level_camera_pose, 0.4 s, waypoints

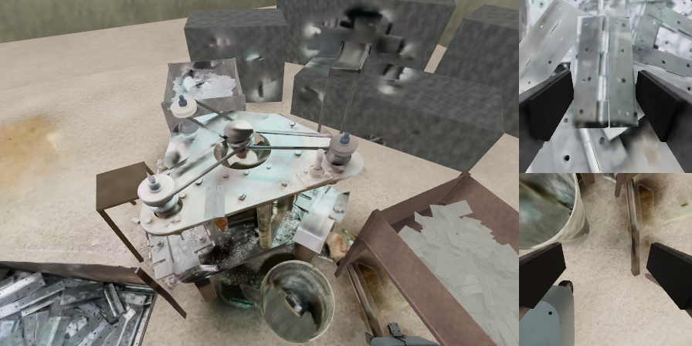R 397 960 134, -1 94 34, 100 0 3, 88. L -523 1007 28, -83 55 12, 11 -4 99, 63. Base. Camera 1512, 0 75 67, 100 0 0
R599740284499594534600500503088 L369752257417555512511496599063 B500500500

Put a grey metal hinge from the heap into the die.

L369752257417555512511496599022
